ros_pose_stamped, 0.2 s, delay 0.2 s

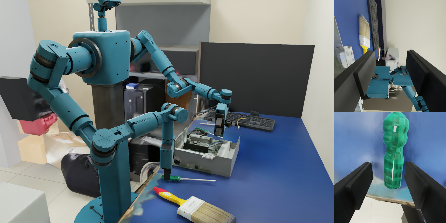R 422 -231 27, 0 0 -100, 23 -97 0, 41. L 601 -66 195, 6 -100 -4, 0 -4 100, 40. Camera 753 -1146 671, -32 88 -34, 94 34 0
right_pose: {position: {x: 0.4223, y: -0.2305, z: 0.0271}, orientation: {x: 0.993, y: 0.115, z: 0.001, w: 0.002}}
right_gripper: {position: 0.0410}
left_pose: {position: {x: 0.6007, y: -0.0660, z: 0.1952}, orientation: {x: 0.722, y: 0.019, z: 0.021, w: 0.692}}
left_gripper: {position: 0.0400}

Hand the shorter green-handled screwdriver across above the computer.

right_pose: {position: {x: 0.4265, y: -0.2308, z: 0.1236}, orientation: {x: 0.989, y: 0.103, z: 0.003, w: -0.107}}
right_gripper: {position: 0.0720}
left_gripper: {position: 0.0397}
